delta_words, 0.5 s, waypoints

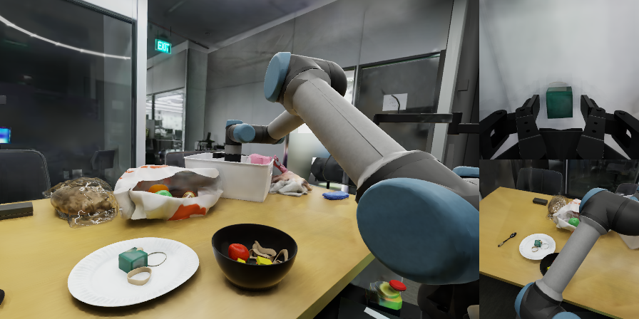R -25 248 1044, 0 100 0, 39 0 92, 51. Camera 281, 1 11 99, 100 -6 0

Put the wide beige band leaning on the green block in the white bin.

R right 2 up 9 away 1 tipaway 0 open 1
